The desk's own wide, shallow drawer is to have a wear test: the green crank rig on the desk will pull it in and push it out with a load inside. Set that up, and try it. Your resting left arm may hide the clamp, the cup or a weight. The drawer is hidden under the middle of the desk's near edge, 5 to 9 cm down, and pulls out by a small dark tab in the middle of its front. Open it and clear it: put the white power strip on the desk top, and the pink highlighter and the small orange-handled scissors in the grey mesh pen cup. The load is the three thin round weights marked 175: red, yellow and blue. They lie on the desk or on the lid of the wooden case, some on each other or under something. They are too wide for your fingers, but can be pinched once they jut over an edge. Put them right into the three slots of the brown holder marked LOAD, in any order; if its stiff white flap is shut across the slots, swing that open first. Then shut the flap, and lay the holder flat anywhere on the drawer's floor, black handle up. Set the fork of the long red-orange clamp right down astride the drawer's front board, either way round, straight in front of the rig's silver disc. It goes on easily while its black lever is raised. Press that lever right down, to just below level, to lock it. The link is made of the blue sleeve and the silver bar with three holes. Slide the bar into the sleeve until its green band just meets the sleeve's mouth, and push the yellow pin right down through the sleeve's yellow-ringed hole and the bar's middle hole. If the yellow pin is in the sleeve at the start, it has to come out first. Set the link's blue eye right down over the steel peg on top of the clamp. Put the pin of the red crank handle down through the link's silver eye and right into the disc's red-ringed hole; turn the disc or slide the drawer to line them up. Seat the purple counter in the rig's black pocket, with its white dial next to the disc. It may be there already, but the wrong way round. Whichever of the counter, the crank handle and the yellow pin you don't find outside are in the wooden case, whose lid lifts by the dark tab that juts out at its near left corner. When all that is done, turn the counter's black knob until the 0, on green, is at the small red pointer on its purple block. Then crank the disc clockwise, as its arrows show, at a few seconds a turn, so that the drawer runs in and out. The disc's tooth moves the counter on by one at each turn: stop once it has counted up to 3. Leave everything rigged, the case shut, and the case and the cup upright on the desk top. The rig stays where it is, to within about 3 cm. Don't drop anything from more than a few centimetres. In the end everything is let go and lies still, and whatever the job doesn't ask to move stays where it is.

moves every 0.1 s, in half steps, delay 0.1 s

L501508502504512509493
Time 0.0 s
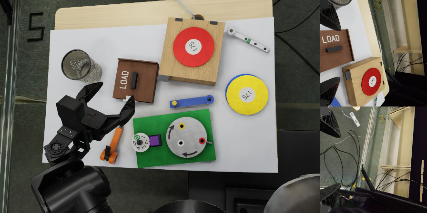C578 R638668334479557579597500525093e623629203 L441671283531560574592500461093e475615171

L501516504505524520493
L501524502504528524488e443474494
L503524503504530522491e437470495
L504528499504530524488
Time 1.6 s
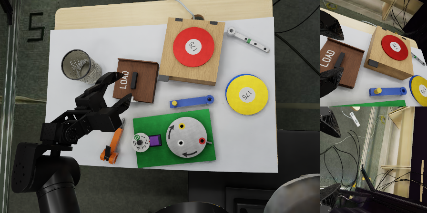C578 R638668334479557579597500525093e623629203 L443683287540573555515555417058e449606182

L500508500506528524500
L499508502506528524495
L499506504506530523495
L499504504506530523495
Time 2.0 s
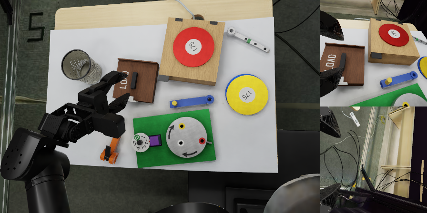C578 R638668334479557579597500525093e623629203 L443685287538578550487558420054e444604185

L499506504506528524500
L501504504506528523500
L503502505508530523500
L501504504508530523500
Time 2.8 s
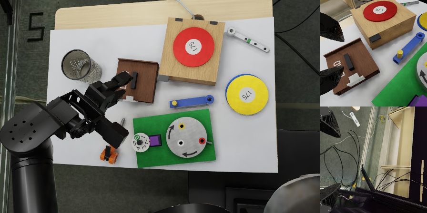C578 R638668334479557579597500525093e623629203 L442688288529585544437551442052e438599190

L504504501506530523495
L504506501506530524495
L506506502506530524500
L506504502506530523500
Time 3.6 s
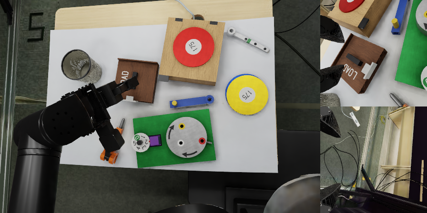C578 R638668334479557579597500525093e623629203 L441690289516589543406527480046e433593191

L506506500506530523500
L506508500506530523495
L509508498506530523495
L507508498504530522495
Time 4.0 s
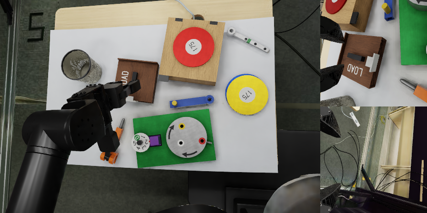C578 R638668334479557579597500525093e623629203 L441692290510589544401510502043e431589192

L507508498504530522500
L507504498503518513500
L508502494499506502500
hold
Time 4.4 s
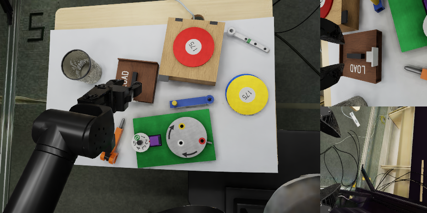C578 R638668334479557579597500525093e623629203 L442693289507589545401500515040e429587193

hold
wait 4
L497522510
L493540517
L492546514
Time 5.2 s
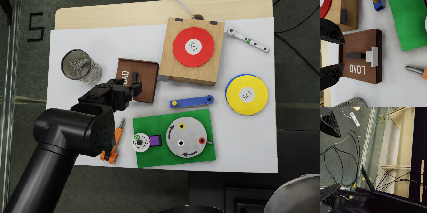C578 R638668334479557579597500525093e623629203 L441696291507589545401500515040e429588195

L495528509
L500522506
L500522506
L501524504
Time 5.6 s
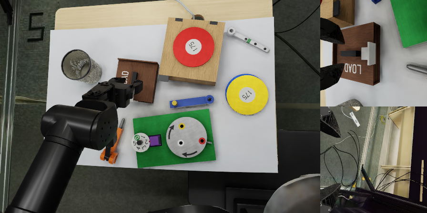C578 R638668334479557579597500525093e623629203 L441701293507589545401500515040e430591198

L502516501
L504514501
L503514503
L504514501
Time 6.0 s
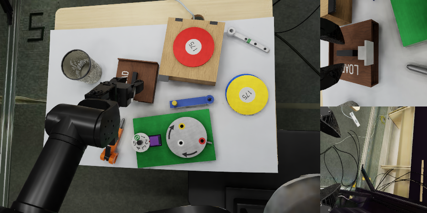C578 R638668334479557579597500525093e623629203 L441704294507589545401500515040e431593199

L502514501
L502514501
L502514501
L502510501
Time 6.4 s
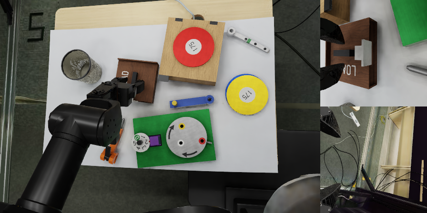C578 R638668334479557579597500525093e623629203 L441706294507589545401500515040e432594200

L502506501500498500460
L502502501500498500460
L502502499500498500470
L502502499500500500487
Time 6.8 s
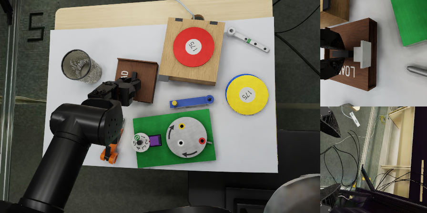C578 R638668334479557579597500525093e623629203 L441707294506589545401500515014e432595200

L502502499500500500487
L502502499500500500487
L502502499
L502502499
L502502499
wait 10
L501462498
L501422498
L493416509501496488490
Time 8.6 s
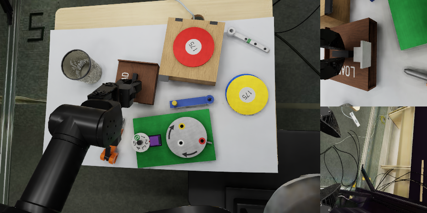C578 R638668334479557579597500525093e623629203 L442698293509589545401503514014e430591198

L491432510503492474490
L485448502501490467490
L481452503501488467490
L482454499501488467490
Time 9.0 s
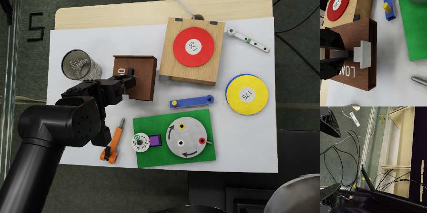C578 R638668334479557579597500525093e623629203 L442689293525585546403524508014e428586195

L487456496502488465490
L487470494499480468490
L490480497497472472490
L496484499497470472490
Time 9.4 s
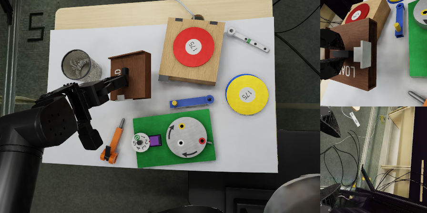C578 R638668334479557579597500525093e623629203 L441683292538578549411546495014e429585193

L496482501497472472490
L494482500497472474490
L494482498497472474490
L497482497497472472490
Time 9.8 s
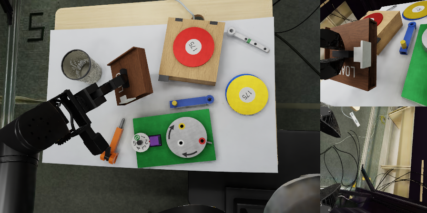C578 R638668334479557579597500525093e623629203 L441680290542572555425562477014e431589189

L497482497497470472490
L497482497497470472490
L497484495497472472490
L497484497497472472490
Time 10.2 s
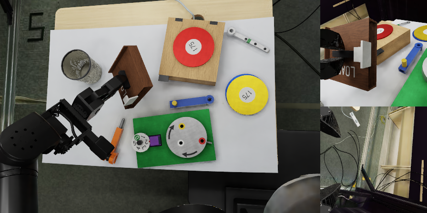C578 R638668334479557579597500525093e623629203 L442677289544565562446574461014e435592185

L497484495497472472490
L497482495497472472490
L498484493497472472490
L498486493497472474490
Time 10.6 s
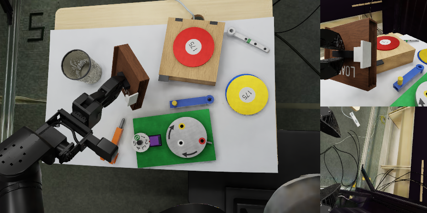C578 R638668334479557579597500525093e623629203 L442674288543558569471582450014e439595181

L498486491495472474490e518504474
L498486493497472472490e518502474
L501490490497474472490
L501496488496472472490
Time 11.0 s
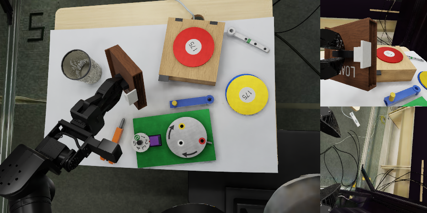C578 R638668334479557579597500525093e623629203 L442672286540552576498583444014e443596176

L498496491496472472490
L504496495499486483490
L502496499
L499494504
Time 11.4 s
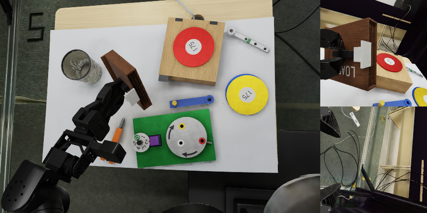C578 R638668334479557579597500525093e623629203 L442672284537549579515581443014e447598173

L499494504
L499494504
L499494504
L499494504
L499494504
L499494504
L497496503
L498496501
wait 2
L498498499501488488490
L497498497501478475490
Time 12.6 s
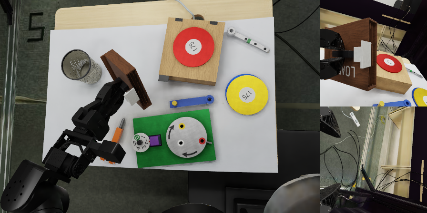C578 R638668334479557579597500525093e623629203 L442670285536546581519581445014e448598172

L501508490496476470490
L501510490496476470490
L499510489499476468490
L499514487499476468490
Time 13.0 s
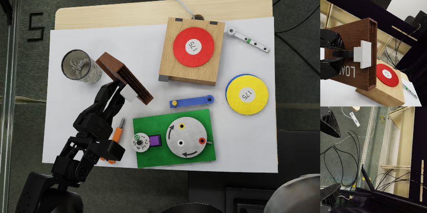C578 R638668334479557579597500525093e623629203 L441671284531540587547573450014e452600170

L498514491498476470490
L500512492498476470490
L500512492499476468490
L504512495499476468490
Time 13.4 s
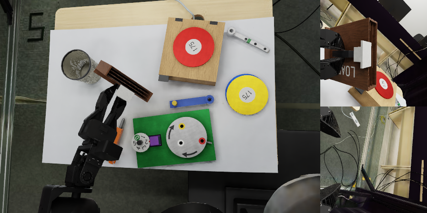C578 R638668334479557579597500525093e623629203 L440673282523535591570559460014e457602167

L504512495498476470490
L505508497499478468490
L504510495499478468490
L503512497498476470490
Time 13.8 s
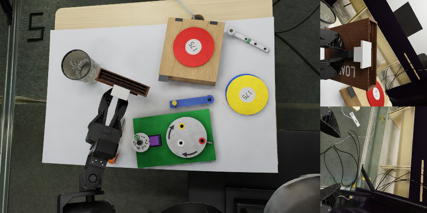C578 R638668334479557579597500525093e623629203 L439675282513532594587541474014e463604165

L504524499494474471490
L505536504491474473490
L506540508491474474490
L506542516491474474490e503506505
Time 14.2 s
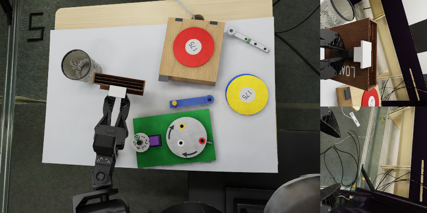C578 R638668334479557579597500525093e623629203 L438683282499537593598519494014e468606164

L507540519491474474490e493506509
L512542518490480476490
L511522513494488486490
L507518512496490491490
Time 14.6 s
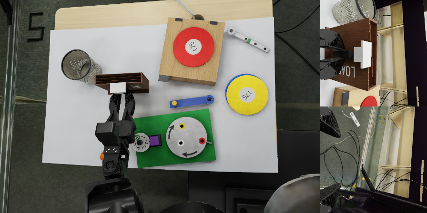C578 R638668334479557579597500525093e623629203 L438690284492543590600506506014e468607165

L504522509496490491490e490504512
L504524507496492491490e486504513
L505518504497496495490
L505514504
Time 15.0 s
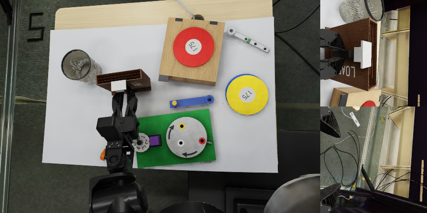C578 R638668334479557579597500525093e623629203 L438694286489546588599501512014e467608167

L504514501
L502512501e487500509
L504512501e483498510
L504512501
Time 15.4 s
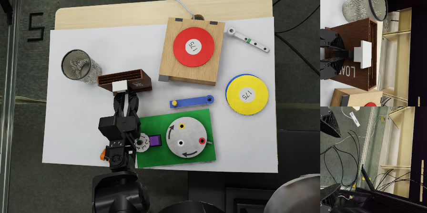C578 R638668334479557579597500525093e623629203 L438697286488546588599500513014e467609168

L504514501
L501508502
L503504503
L504500501
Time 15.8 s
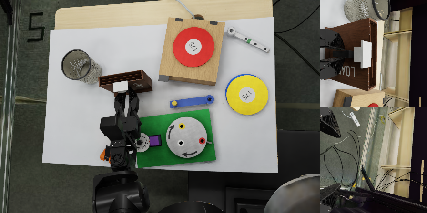C578 R638668334479557579597500525093e623629203 L438698286488546588599500513014e466610169

L504500501500502500527
L504500501500502500527
L502500501500502500523
L502500501500500500509
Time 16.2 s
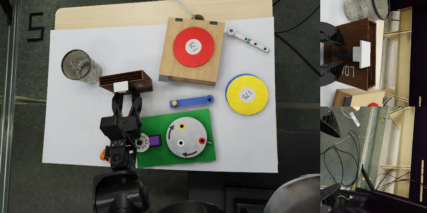C578 R638668334479557579597500525093e623629203 L438698286489546588599500512038e466610169

hold
hold
L502502499
L502502499
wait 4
L510476463
L518452428498500499500
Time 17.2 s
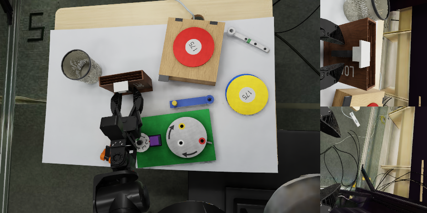C578 R638668334479557579597500525093e623629203 L439696284489545588599500512039e466607166

L518466428483492493500
L518484451472486488500
L527484470473488486500
L529488471472486488500
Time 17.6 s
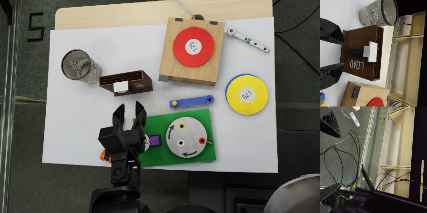C578 R638668334479557579597500525093e623629203 L444693270485563576597495523039e465596157

L529490471470486487500e476466489
L531490471471486486500e476474495
L528490475472488488500
L528492475472486488500
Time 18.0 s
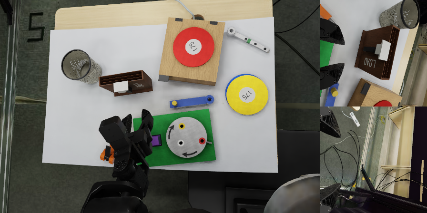C578 R638668334479557579597500525093e623629203 L450693263485580557593492536039e462593156

L526490482472486488495
L524490490472486488495
L521490498472486488495
L520490502472486488500
